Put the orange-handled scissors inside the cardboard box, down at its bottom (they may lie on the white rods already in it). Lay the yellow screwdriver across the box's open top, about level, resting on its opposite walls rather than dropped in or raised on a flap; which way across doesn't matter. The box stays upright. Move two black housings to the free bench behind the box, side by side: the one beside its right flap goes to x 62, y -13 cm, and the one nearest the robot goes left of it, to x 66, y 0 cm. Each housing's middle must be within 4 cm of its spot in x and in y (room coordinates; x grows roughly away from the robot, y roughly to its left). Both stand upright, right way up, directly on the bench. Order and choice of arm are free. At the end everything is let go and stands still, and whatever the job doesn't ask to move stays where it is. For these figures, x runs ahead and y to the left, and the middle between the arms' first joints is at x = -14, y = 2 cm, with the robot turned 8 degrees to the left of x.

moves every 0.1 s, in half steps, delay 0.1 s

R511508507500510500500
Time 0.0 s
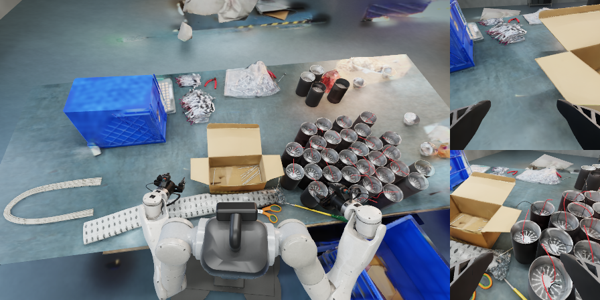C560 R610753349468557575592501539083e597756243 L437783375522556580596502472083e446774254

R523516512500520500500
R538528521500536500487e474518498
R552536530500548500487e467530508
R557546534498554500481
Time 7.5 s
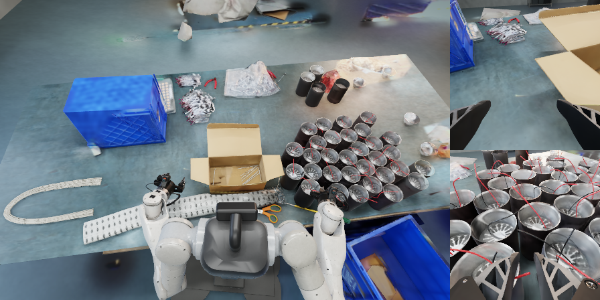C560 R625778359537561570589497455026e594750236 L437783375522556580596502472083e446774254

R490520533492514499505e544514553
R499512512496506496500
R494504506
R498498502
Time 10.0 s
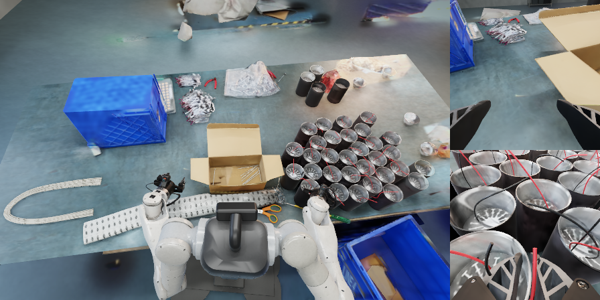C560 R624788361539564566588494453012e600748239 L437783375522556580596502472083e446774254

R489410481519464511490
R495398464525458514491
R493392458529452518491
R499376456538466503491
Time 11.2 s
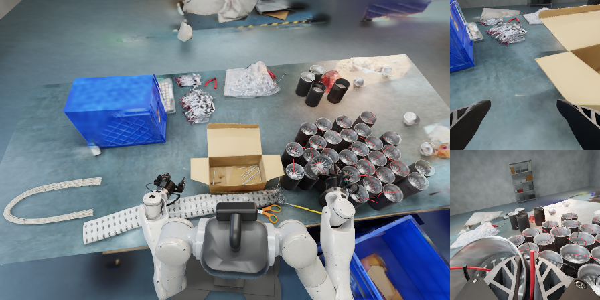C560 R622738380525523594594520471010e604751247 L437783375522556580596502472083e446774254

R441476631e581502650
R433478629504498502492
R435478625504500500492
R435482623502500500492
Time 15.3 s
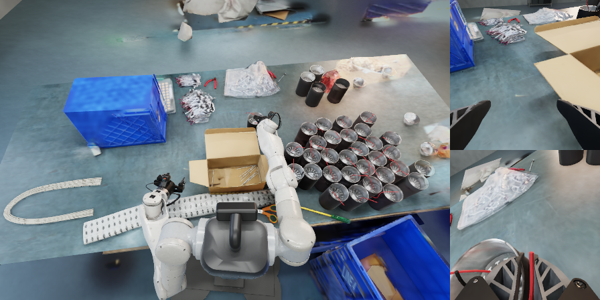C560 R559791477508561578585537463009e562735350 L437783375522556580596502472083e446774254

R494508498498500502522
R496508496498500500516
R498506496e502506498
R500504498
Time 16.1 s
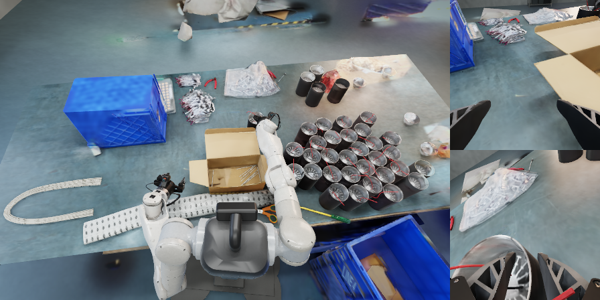C560 R558792477507562578585538463029e561735350 L437783375522556580596502472083e446774254

hold
hold
R502480498
R502460498
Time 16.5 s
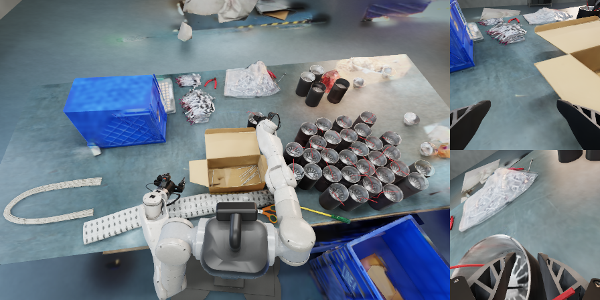C560 R559791476508563578585537462029e563737349 L437783375522556580596502472083e446774254

R513430485501502492500
R526414468499504484500
R546418442500506470500
R563428423499510458500
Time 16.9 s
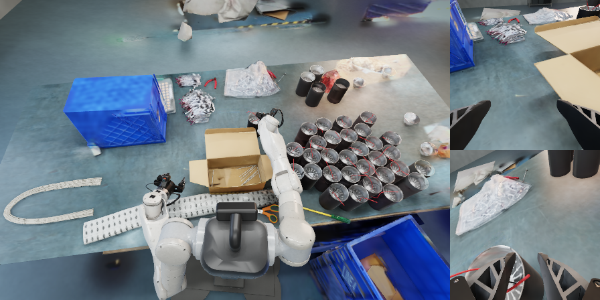C560 R566776469519562576587525458029e571744344 L437783375522556580596502472083e446774254

R563448403497510456500
R557454398497510458500e528562448
R548470390502508474500e529572428
R541484383509506491500
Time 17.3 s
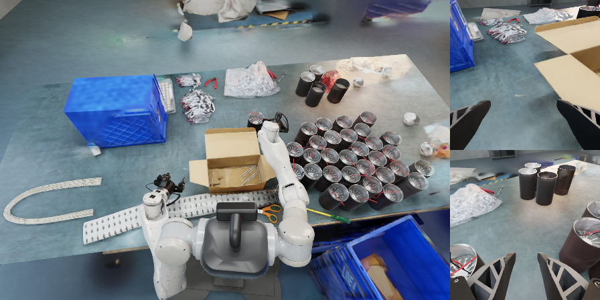C560 R578767449542555573587499451029e580756333 L437783375522556580596502472083e446774254

R541496375510506495500
R533502373510504495500
R529504374510504495500e524558384
R533506371510504495500e513552377
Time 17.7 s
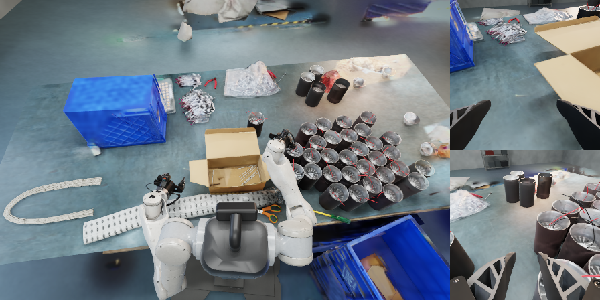C560 R587766424547547575585499447029e589767313 L437783375522556580596502472083e446774254

R532510369510504495500
R534508369510506493500
R535514373508506495500e515510354
R539524375508506495500e508498343
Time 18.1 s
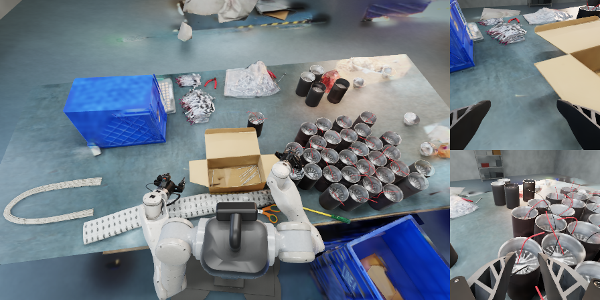C560 R593767398552539576583500444029e591773289 L437783375522556580596502472083e446774254

R543542399496528506500
R541550427485548515500
R531548456485550517500e370548526
R528546470487546515500e362538532
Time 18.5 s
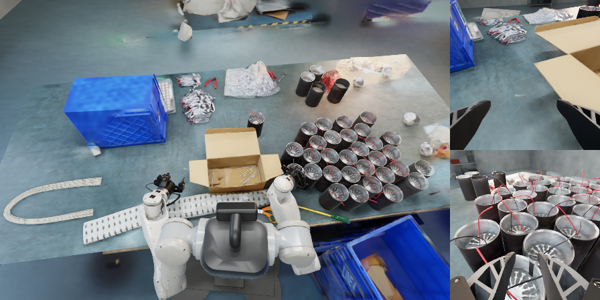C560 R602776381567547557565500424029e582777277 L437783375522556580596502472083e446774254

R522540478491534515500
R517524489495522508500
R512510493498512504500e461504511
R504504498e476502506
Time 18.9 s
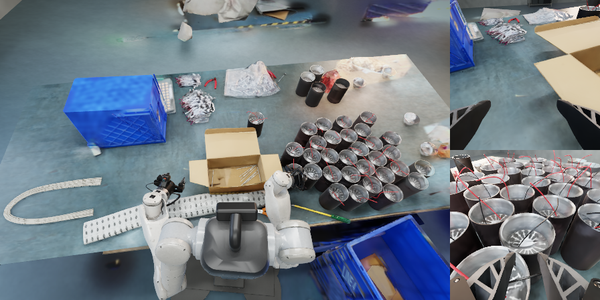C560 R605782378573554542550500414029e566781281 L437783375522556580596502472083e446774254

hold
hold
hold
R502514504
R502526504
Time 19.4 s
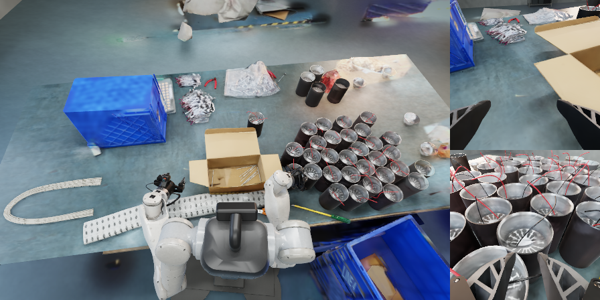C560 R605782378572555542550501413029e563781281 L437783375522556580596502472083e446774254

R504538502e471500484
R504542500e461500483
R502544496
R504534498
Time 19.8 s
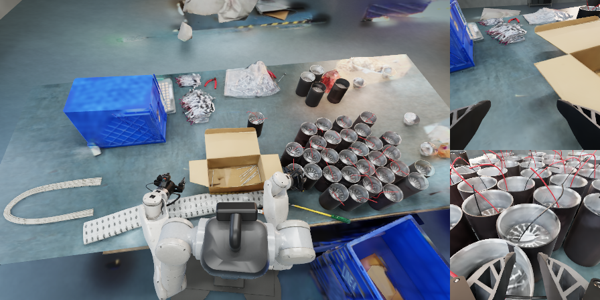C560 R606789379572554542550501413029e559781279 L437783375522556580596502472083e446774254

R502518498498500500471e478500496
R502508498498500498471e478500498
R500506496498500500484
R500504498500500500490
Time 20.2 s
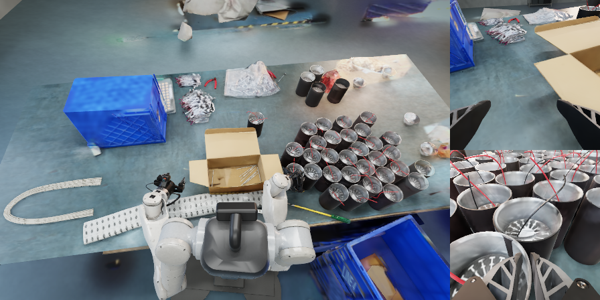C560 R606791379573554542550500413012e557781278 L437783375522556580596502472083e446774254

R500504498500500500490
R500504498498500500490
R500504498
R500504498
R502504498
R502504498
R500504498
R500504498
R502504498
R502504498
R501484492502494504490
R503462488505486508490
R507434487505470508490
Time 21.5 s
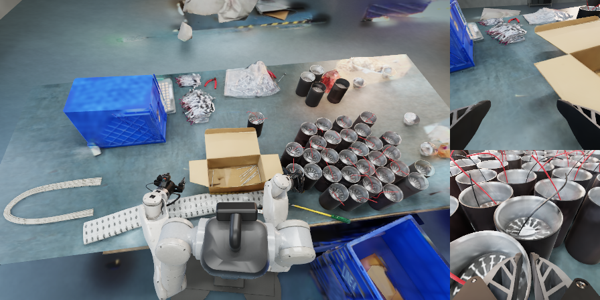C560 R605790378568557546555502417010e559780276 L437783375522556580596502472083e446774254

R510416493506458506491e532496470
R514418503504448500492e568492469
R513430513500440494492
R515418515500448494492
